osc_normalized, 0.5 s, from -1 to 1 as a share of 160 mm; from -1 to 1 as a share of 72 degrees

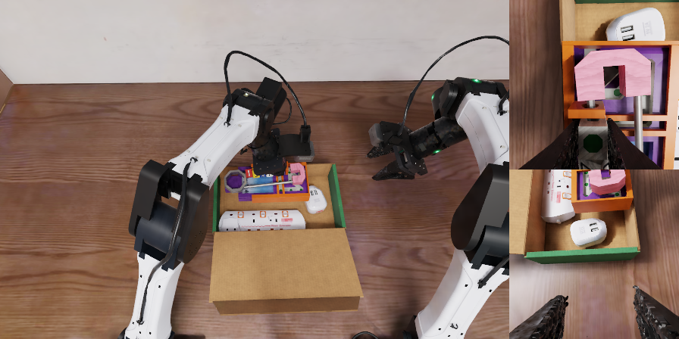R 374 -220 152, -2 64 -77, 100 2 -1, 50. L 400 -11 97, 2 -34 -94, -100 -3 -1, 18. Camera -13 41 818, 50 1 -87, 0 -100 -1

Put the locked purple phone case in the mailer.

[0.000, 0.000, 0.000, 0.000, 0.000, 0.000, -0.07, -0.013, 0.055, -0.041, 0.009, 0.011, -0.013, 1.00]
